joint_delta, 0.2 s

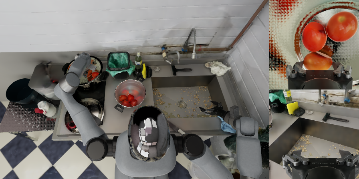R joints -143 47 110 122 55 -32 -49, 299 -450 168, 73 34 -60, 40 -92 -4, 102. L joints 138 57 -56 -53 -24 -11 46, 696 448 37, 30 17 -94, -88 43 -20, 80. Camera -119 42 1150, 49 0 -87, -3 -100 -1

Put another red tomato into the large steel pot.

L485497501486501503507509
